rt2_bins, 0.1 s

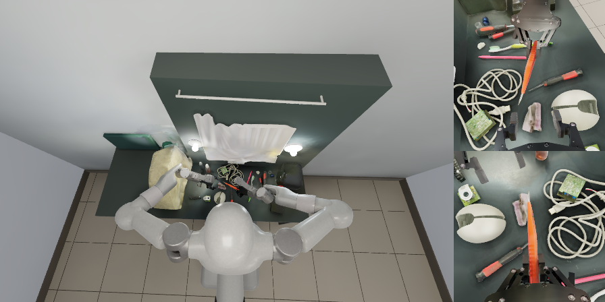R 318 -36 100, 29 59 -75, 89 -46 -1, 11. L 346 103 126, -6 -77 -63, -98 16 -11, 49. Camera 40 7 1332, 41 3 -91, 4 -100 -1

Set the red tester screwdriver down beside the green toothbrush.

0 124 126 126 129 128 115 255 124 133 128 134 128 130 74
